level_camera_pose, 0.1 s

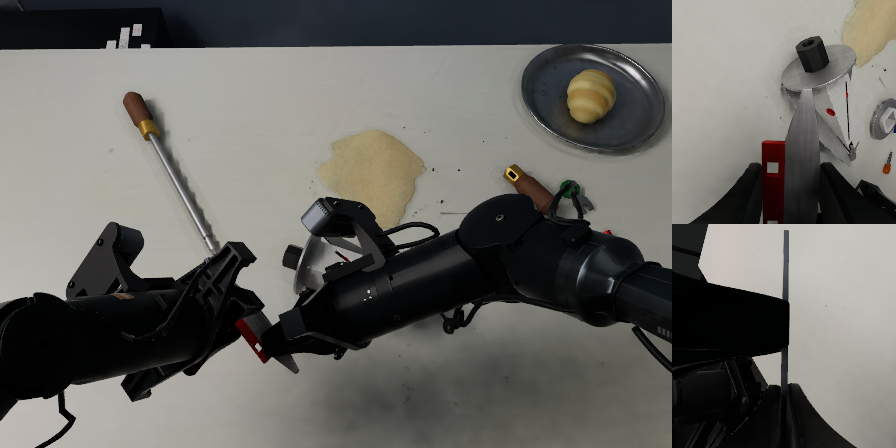R -52 505 166, -82 55 -15, 46 80 38, 2. L -91 503 188, 46 80 39, 61 -60 51, 30. Camera 640, 0 87 49, 100 0 0
R487626292418555485546580538002 L477626297546580539561440551030

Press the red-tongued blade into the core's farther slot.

R494625298425565487552570549000 L477626297546580538561440553042
